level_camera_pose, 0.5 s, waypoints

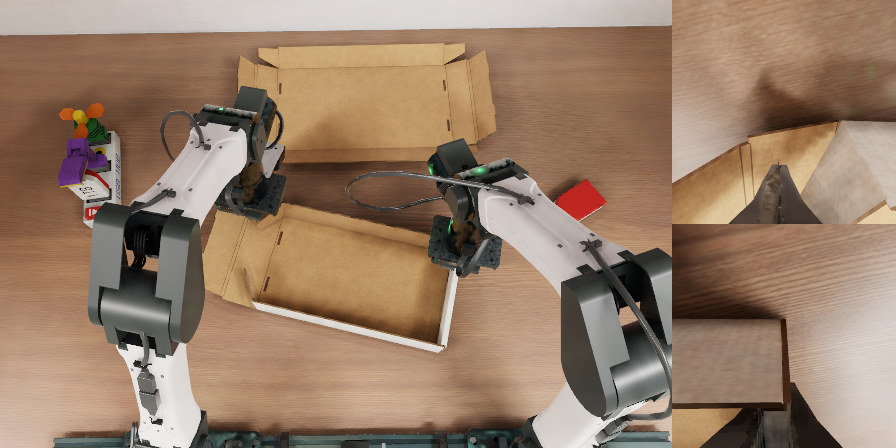R 181 847 250, 3 100 -9, 97 -5 -23, 9. L -143 848 339, 0 100 -7, 97 -1 -23, 0. Camera 886, -1 94 35, 100 1 0
R545712312503600491597495477009 L464712335500600493597499477000

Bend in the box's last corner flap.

R545712313503600491597495477000 L469708328500600499597500475000
